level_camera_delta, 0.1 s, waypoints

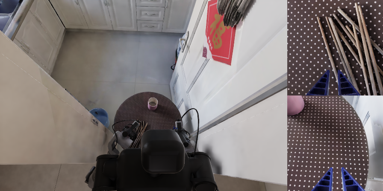R 238 1203 244, -7 74 67, 100 1 9, 16. L -97 1245 227, 20 89 40, 76 12 -64, 15. Camera 1314, -1 92 39, 100 1 0

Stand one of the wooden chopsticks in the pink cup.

R499501499500500500498 L508501513496492500499
